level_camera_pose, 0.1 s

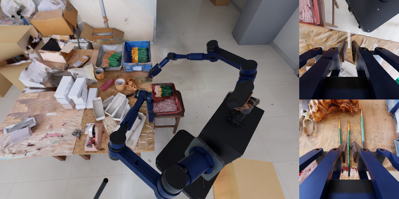R -30 1048 1053, -65 76 -9, -14 0 99, 13. L -2 1051 561, 0 100 0, 21 0 -98, 13. Camera 1077, -1 80 60, 100 1 0
R493762513435576491486500599013 L499763390500600500521500402013

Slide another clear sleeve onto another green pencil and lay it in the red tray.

R492762513435576491486500599014 L499763390500600500520500402015
